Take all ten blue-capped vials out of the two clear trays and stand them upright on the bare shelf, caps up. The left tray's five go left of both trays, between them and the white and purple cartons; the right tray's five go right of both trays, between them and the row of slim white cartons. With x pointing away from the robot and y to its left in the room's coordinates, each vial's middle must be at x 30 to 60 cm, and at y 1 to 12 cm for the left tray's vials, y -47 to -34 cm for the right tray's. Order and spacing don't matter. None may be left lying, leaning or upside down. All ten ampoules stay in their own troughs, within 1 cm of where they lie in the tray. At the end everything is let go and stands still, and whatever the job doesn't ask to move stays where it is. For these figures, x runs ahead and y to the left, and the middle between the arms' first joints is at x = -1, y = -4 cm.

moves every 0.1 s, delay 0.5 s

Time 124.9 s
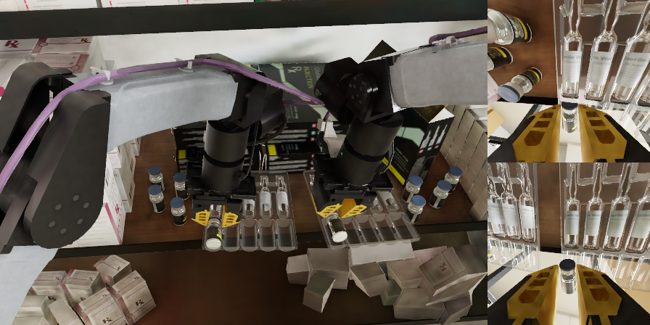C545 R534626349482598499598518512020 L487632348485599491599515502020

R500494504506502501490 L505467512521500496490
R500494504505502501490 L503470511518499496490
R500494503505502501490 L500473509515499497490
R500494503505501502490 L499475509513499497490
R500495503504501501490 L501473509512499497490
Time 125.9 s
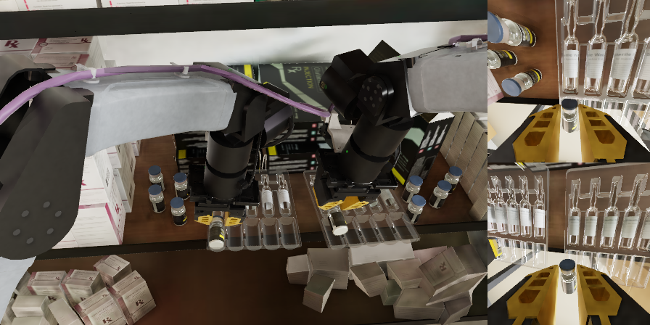C545 R534623349480598509597518514019 L488631348486599506599514503020

L504477508508500496490
L502486503504500498490
L501496499
L500503497
L500503497
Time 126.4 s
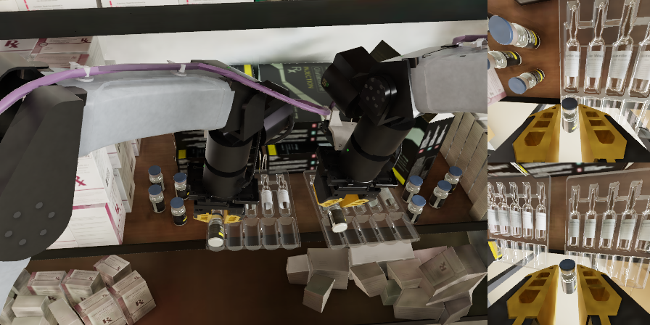C545 R534622350480597511597518514019 L488629349486599510599513504020

L500503497
L500503498
L499503498
L500503498
L500503498
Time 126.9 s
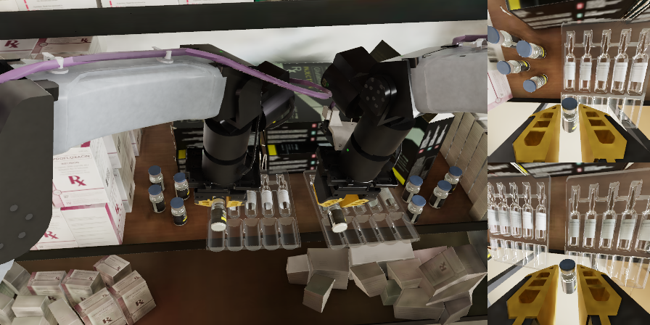C545 R534622350480597511597518514019 L489623351489598517599510505020

L500503498
L499503498
L499503498
L500503498
L500503498
L500502498
L500502499
L500502499
L500502500
L501502500
hold
R509493503505496502490 L501493501506498500490
R518486507511493503490 L501484503511497500490
R529479508517490505490 L500476504517497500490
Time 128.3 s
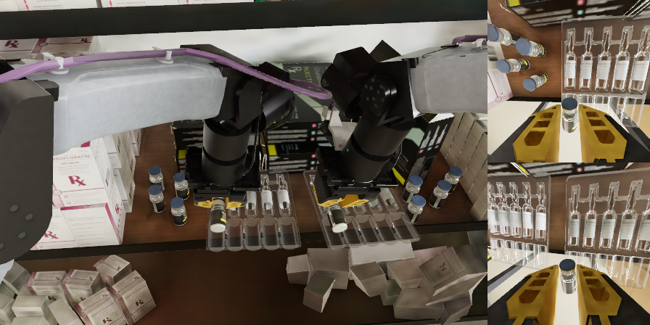C545 R534622350480597511597518514019 L488623351489598516599511505020

R536470512522489507490 L498467507521496499490
R528472513521489507490 L498462511522496497490
R527478511520488506490 L497461517524496496490
R528485509519487506490 L495467519524496496490
R534487506519487507490 L492474518524497497490
R526485508517489506490 L494477517521497497490
